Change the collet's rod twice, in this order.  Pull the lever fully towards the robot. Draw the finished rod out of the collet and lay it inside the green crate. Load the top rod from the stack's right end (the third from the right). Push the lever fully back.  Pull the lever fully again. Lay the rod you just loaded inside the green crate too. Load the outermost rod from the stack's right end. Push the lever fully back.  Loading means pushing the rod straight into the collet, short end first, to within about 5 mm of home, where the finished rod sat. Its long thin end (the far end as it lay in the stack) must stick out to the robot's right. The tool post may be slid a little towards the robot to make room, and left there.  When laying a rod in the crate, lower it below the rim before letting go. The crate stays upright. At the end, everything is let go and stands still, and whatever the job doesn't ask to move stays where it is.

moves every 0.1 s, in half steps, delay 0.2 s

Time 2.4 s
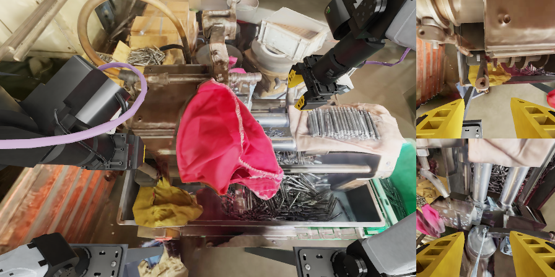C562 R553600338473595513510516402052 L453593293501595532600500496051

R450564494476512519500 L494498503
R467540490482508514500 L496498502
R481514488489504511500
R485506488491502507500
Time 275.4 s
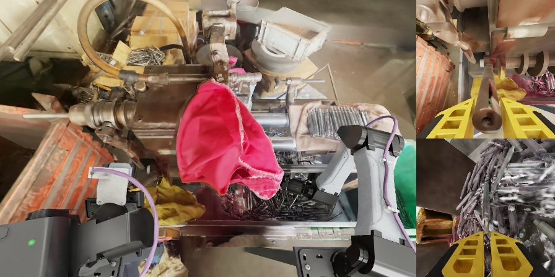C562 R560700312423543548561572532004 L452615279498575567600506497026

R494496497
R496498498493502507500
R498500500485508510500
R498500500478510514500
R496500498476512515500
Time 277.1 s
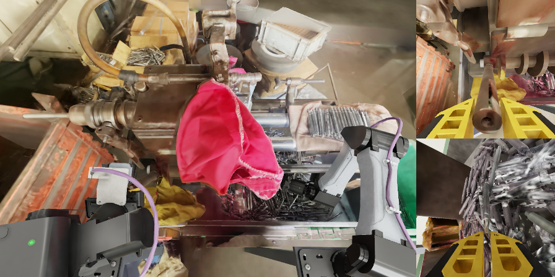C562 R563699312425543550557580518004 L452615279498575567600506497026

R514502485489510505500
R514502485492510503500
R514502485492510503500
R512502485492510503500
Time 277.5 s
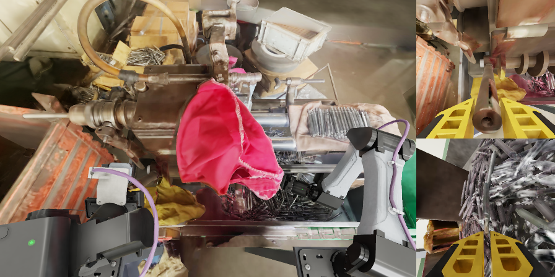C562 R566699311427543553558580515004 L452615279498575567600506497026

R508502485492508503500
R501502492494504503500
R496502498496500502500
R496504500
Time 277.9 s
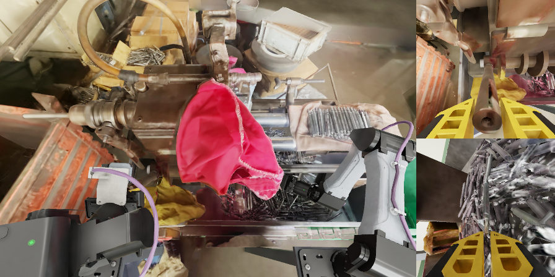C562 R567699311428543554558581513004 L452615279498575567600506497026

hold
hold
R498502498
R498502496494502501500
R498502496494502501500
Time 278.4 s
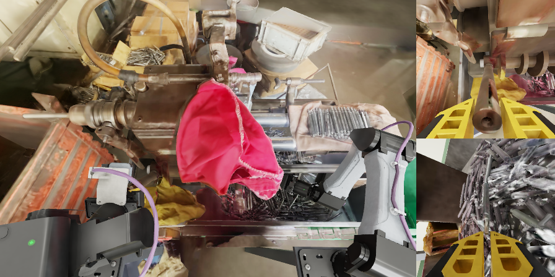C562 R567699312428543554558580513004 L452615279498575567600506497026

R500502496494502501500
R500502496494502501500
R500502496494502501500
R500502496494502501500
R500502496494502501500
R500502496
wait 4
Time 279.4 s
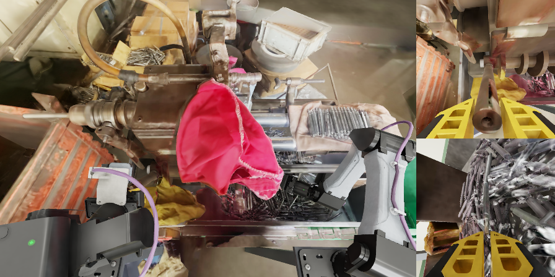C562 R567699311427543553557581512004 L452615279498575567600506497026

hold
hold
R502500500511494491500
R502500500522488484500
R497500506533482477500
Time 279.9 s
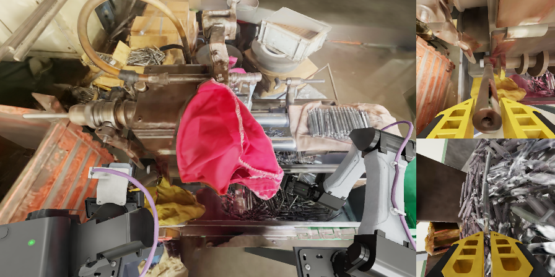C562 R567700311427544553557581511004 L452615279498575567600506497026

R495500511537478476500
R492500513530482481500
R490500515524486485500
R490500519519488490500
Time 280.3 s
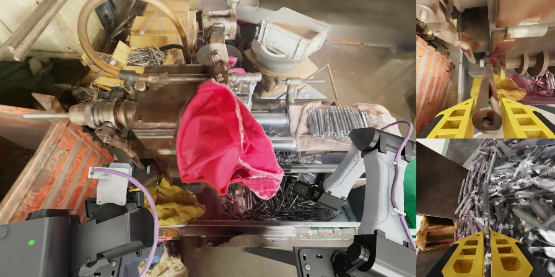C562 R566700310427544552562575524004 L452615279498575567600506497026

R489500523517488490500
R493500523517490492500
R494500521517490492500
R496500522515492494500
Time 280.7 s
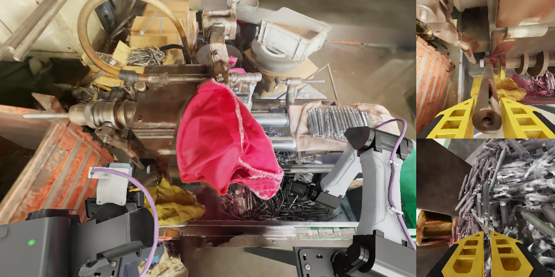C562 R563700311425543550562573529004 L452615279498575567600506497026

R496500520515492494500
R496500518513492493500
R498498514504498498500
R501498510495504506500
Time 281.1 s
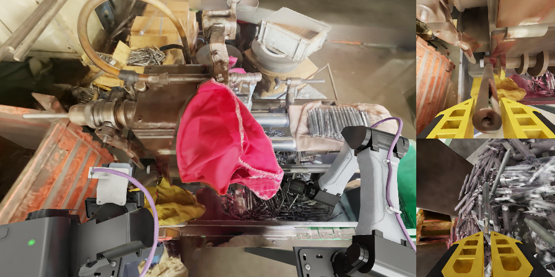C562 R562700312424543549562571532004 L452615279498575567600506497026

R503498510495504506500
R503498510
R503498510
R503498510
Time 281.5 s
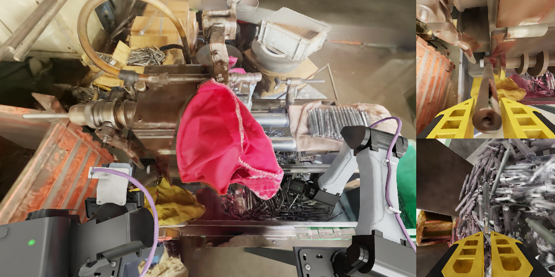C562 R562700312424543549561574529004 L452615279498575567600506497026

R503498510
R503498510
R501498506
R502498504
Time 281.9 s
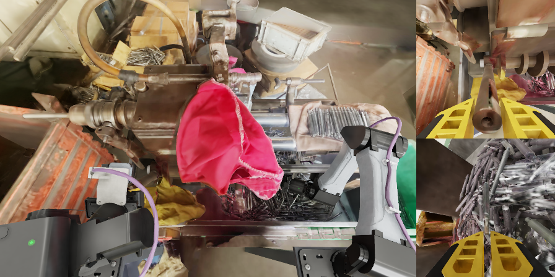C562 R562700312424543549561574529004 L452615279498575567600506497026

hold
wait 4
R500500500491504505500
R498500498483510512500
R498500498478510514500
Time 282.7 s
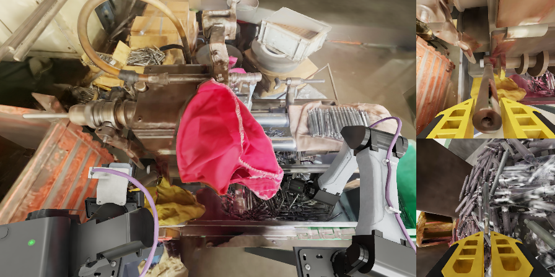C562 R562700313424543549561574528004 L452615279498575567600506497026

R498500500481510512500
R501500494485510510500
R504500486487510509500
R509500489491508505500
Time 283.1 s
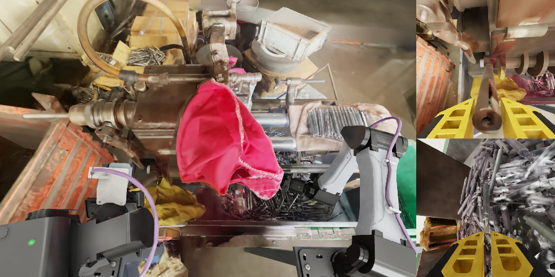C562 R562700313424543549558580519004 L452615279498575567600506497026

R511500489494508503500
R516500486494510501500
R516500484492510503500
R516500480492512503500
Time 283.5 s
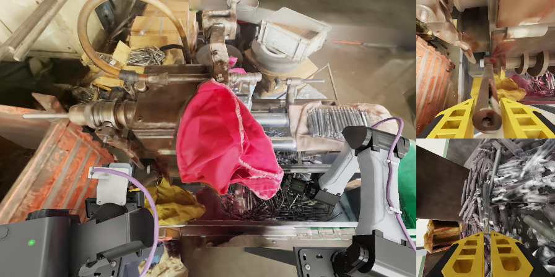C562 R564700313425543550556581515004 L452615279498575567600506497026

R520502482492512501500
R522502480492514501500
R520502482492512501500
R518502482492512501500
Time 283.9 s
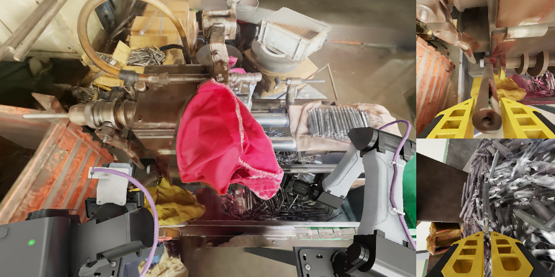C562 R567699312427543553556582511004 L452615279498575567600506497026

R516502482492512501500
R512502481492510501500
R510502483494508499500
R506502487507498491500
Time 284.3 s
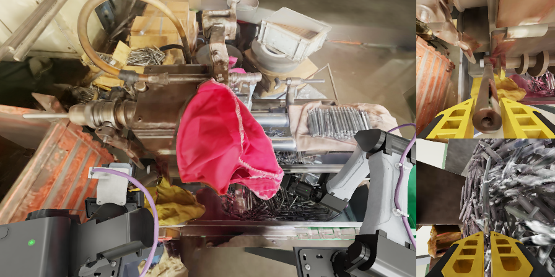C562 R569699311429543556555583507004 L452615279498575567600506497026

R503502488518490480500
R499504492525486477500
R499504494525486477500
R496504498523486478500
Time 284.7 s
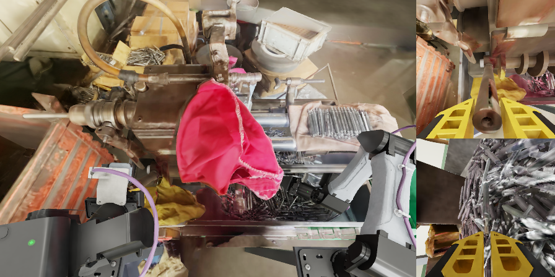C562 R571699310430543557559580512004 L452615279498575567600506497026

R496504500523484478500
R491506509520484480500
R486506517518484484500
R478506520515484488500
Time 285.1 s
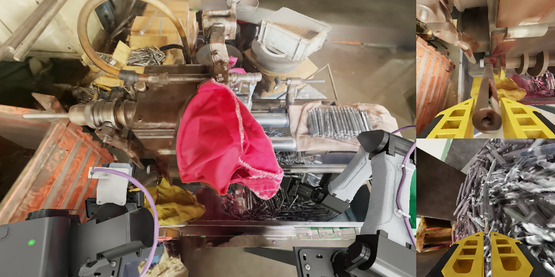C562 R571699310430543557564573523004 L452615279498575567600506497026

R478506516511484489500
R485504510509490491500
R487504507507492493500
R487504507507492493500
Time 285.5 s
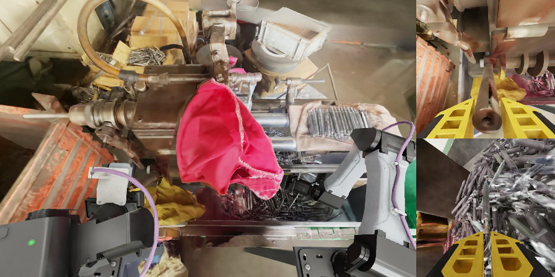C562 R567700313427542554564570532004 L452615279498575567600506497026

R485504510507490493500
R489504509507492493500
R491504507507494493500
R496504504505496494500
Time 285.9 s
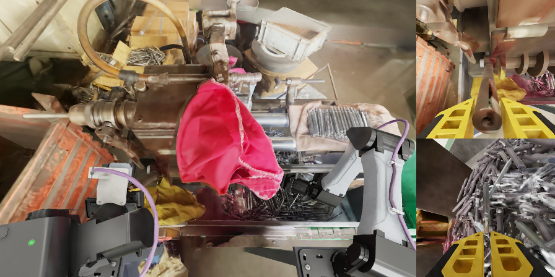C562 R565700314425542552563569535004 L452615279498575567600506497026

R496504500494502501500
R498504496485508506500
R498504496485508506500
R498504498489506505500
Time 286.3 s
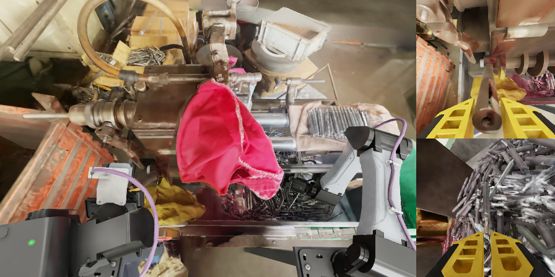C562 R565700314425542552563570534004 L452615279498575567600506497026

R500504500494504501500
hold
hold
hold
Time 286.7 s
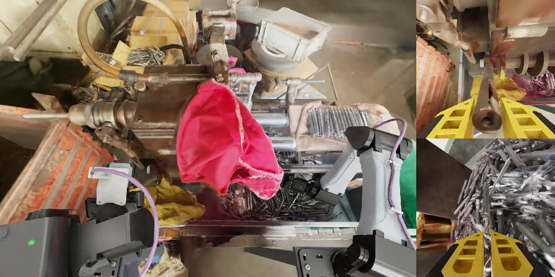C562 R565700314425542552561573530004 L452615279498575567600506497026

hold
hold
hold
hold
